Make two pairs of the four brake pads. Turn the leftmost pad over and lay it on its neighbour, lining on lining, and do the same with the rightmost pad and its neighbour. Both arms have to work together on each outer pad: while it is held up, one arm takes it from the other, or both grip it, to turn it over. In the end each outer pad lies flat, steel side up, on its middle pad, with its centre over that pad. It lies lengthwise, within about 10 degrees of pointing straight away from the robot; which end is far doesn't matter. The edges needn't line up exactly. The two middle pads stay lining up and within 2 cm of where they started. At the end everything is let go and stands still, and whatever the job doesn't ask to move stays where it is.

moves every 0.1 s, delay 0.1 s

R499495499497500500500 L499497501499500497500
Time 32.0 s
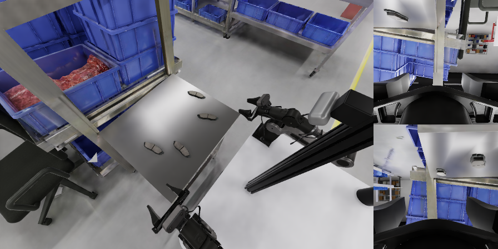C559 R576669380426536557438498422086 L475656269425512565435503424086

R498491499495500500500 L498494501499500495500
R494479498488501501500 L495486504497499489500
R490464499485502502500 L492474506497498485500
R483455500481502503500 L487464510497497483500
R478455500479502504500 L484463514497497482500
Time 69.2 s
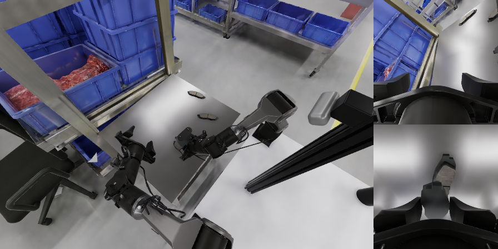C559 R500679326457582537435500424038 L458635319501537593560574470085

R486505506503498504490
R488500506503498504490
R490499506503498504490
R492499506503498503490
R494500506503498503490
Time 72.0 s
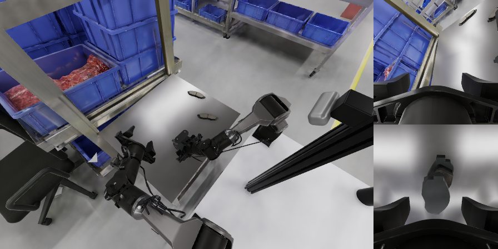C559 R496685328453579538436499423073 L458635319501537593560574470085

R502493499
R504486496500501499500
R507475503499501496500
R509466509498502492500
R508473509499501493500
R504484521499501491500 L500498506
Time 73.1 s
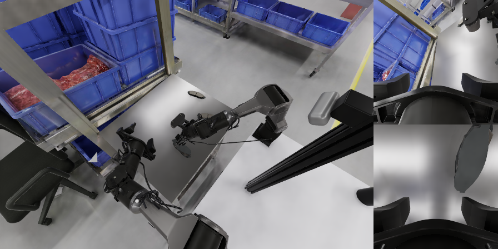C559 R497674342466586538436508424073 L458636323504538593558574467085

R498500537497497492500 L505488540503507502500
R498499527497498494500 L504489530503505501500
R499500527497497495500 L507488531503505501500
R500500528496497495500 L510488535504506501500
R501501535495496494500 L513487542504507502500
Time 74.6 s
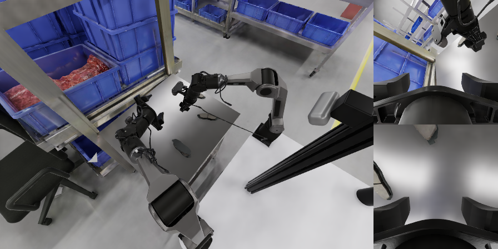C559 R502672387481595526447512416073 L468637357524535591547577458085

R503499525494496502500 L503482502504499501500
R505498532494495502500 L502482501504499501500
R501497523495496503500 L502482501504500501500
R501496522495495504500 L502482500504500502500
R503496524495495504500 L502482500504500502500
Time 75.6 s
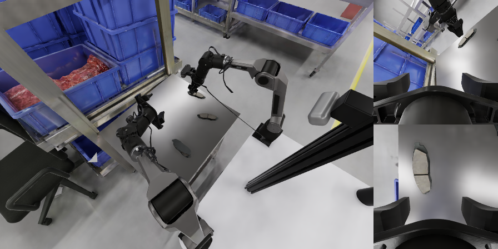C559 R512669413479596518456507411073 L468637358525534591548577458085

R499496517496496506500 L503483499503500502500
R495501511496497506500 L503486499
R492507506495498505500 L503488499
R491511503495499504500 L502490499
R490510502496499505500 L502491499
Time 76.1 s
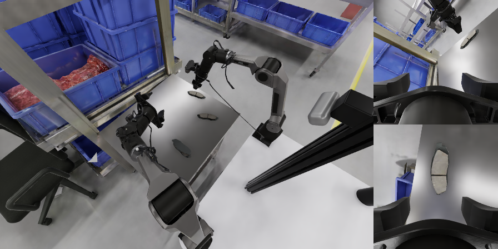C559 R516669421478596516460506409073 L468635358524533591547578459085

R489508501496499505500 L502491498
R487504499497499506500 L502491498
R487506497496500505500 L502491499
R486508497496500505500 L502491499
R486509497496501505500 L502491498
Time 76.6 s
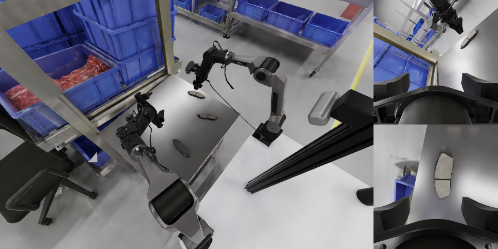C559 R517672422479597514461505408073 L468635358524533591547578459085

R486506496497501506500 L502491498
R486503496497501506500 L502491499
R486502496497501506500 L502491498
R487502495497501506500 L502491498
R487502495497501506500 L502491499
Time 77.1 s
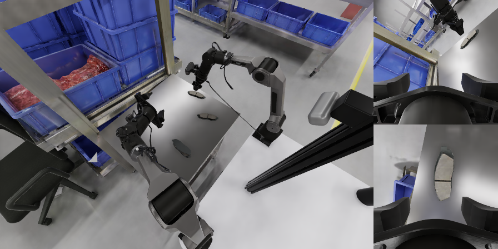C559 R516674422479597514461505408073 L468635358524533591547578459085

R487502495497501506500 L502491499
R487502495496501505500 L502490498
R488501495496501505500 L502491498
R488501495496501505500 L502491498
R487500495497501506500 L502491499
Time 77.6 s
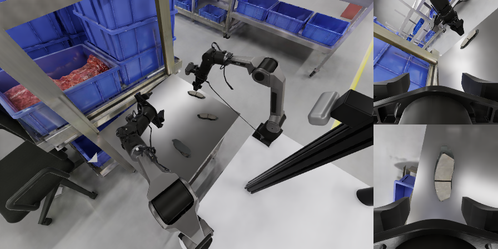C559 R516674423479597514461505408073 L468635358524533591547578459085

R488500495497501506500 L502491499
R488500495497501506500 L502490498
R488500495496501506500 L502491498
R488500495497501506500 L502491498
R488500495497501506500 L502491499
R487500495497500505500 L502491498
R487500495497500505500 L502491498
R487500495497501506500 L502491498
R487500495497501506500 L502491498
R488500495497500506500 L502491499
R488500495497500505500 L501492499
R487500495497501506500 L501495500
R487500495497501506500 L500497500
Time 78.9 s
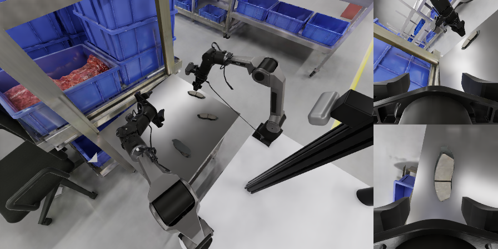C559 R516674423479597514461505408073 L468633358524532591547579460085

R487500495497501506500 L501497500
R488500495497501505500 L501497499
R488500495497501506500 L500497499
R488500495497501506500 L500497500
R487500495497501505500 L500498500
R487500495497501506500
R485505495496501506500
R482509494496500507500
R477521495495501508500
R475527495495501509500
R476526494495501508500
R478523493496501508500
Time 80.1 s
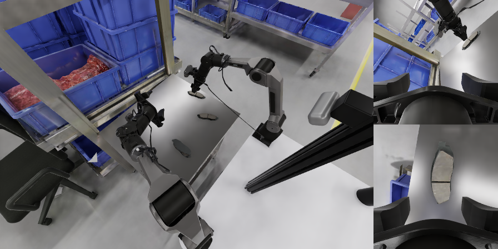C559 R514680423477597512461502408073 L468633358524532592547579460085

R480519493496501508500
R480517493496501507500
R481514493496501507500
R482512493497501507500
R483510493497501507500
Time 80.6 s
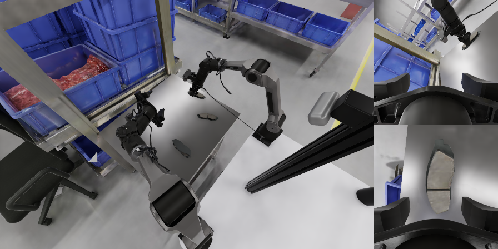C559 R512688423475596511461500408073 L468633358524532592546579460085

R484509493497501506500
R485507493497501506500
R485507493497501506500
R485507494497501506500
R485505494497502506500
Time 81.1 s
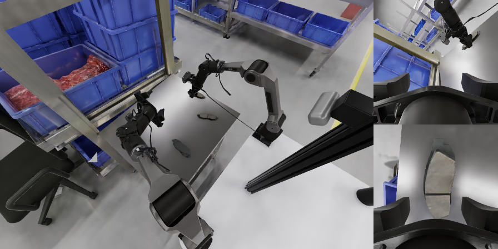C559 R511691423474596510461500408073 L468633358524532592546579460085

R486503493497502505460
R487501493498502505460
R487500493498502505460
R487500494497502505460
R488500494497502506463
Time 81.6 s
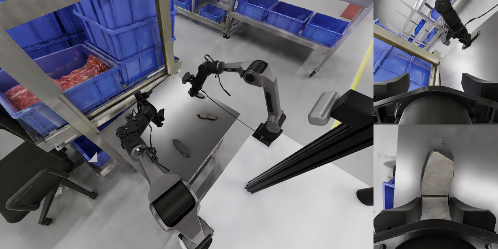C559 R510692423474596510461499408038 L468633358524532592546579460085

R488500494497502506463
R488501494498501505463
R488500494497502505490
R487500494497502505490
R487501494497502505490
R487500494498502505490
R488500494498501505490
R488500494497501505490
R487500494497502506490
R487500494497502506490
R488501494497502505490
R488501494497502505490
R487500494497502505490
R488500494497502505490
R488500494498502505490
R489493494498501505490 L505500507501501500500
R491486494498501504490 L510500515501503500500
R496473494498502504490 L518502525502505500500
R501460494497503503490 L522505532502506499500
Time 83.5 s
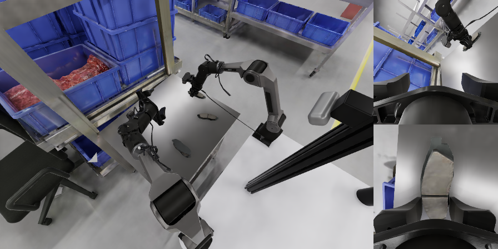C559 R511692422475596510461499408037 L471632361526531591544580460085

R500454496498504504490 L521507532502506499500
R497456498496507508490 L523507532502506499500
R495464497493510511490 L525506531502506499500
R494469495490512512490 L528505532502506500500
R491473492488513514490 L531505531503507500500
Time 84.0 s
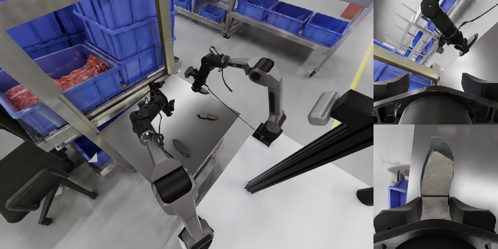C559 R515682422478597509457498410037 L480634373533529590541581458085

R489475491487513514490 L532505530503506499500
R487476491487512515490 L532505529503506499500
R487477489485513515490 L533504527503506499500
R487475488484514517490 L535503525503506500500
R487477488487512515490 L526501518503504499500
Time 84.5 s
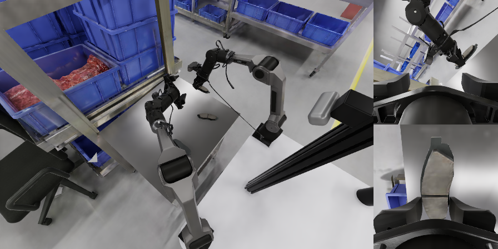C559 R517676421469595499443481420037 L495637386543527586536582456085

R486475487486513516490 L520499513502503499500
R485473486484514517490 L515498510502502499500
R483470486481516519490 L509496507
R482468485480517520490 L504495503
R482466485480517520490 L501494501
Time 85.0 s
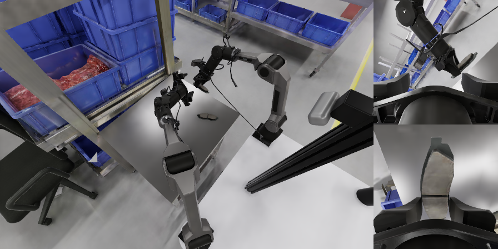C559 R517671418457590491434462436037 L503640392548526584534583455085

R482464485479517520490 L498494500
R481463486479517520490 L498493500
R481462486479517521490 L499494500
R482462486479516521490 L499494500
R481461487479517521490 L498494500
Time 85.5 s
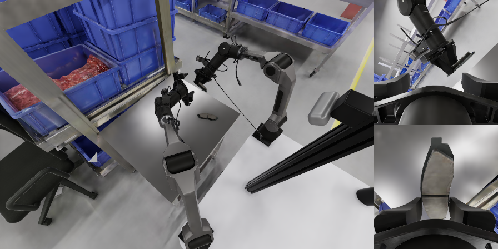C559 R516663414442580484430441461037 L503640392548526584534583455085

R481459490479518522490 L499494500
R481459491479518522490 L499494500
R483459493478518522490 L499494500
R484459494478519521490 L499494500
R485459495478519521490 L499494500
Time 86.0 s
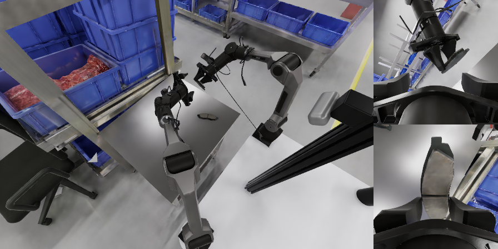C559 R515656410428567481434426486037 L503640392548526584534583456085

R485461496479518521490 L499494500
R486466498483514518490 L499494500
R487468499483513517490 L499495499
R489469500484513516490 L499496499
R489469500483513516490 L499496499
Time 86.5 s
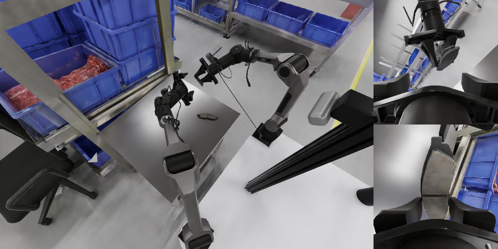C559 R514650408418555485443418511037 L503639392547525584535583456085

R489471501486510515490 L499497499
R490472502486510515490 L499496499
R491471502484512516490 L499497499
R491473502486510515490 L499497499
R491473503488509514490 L499496499
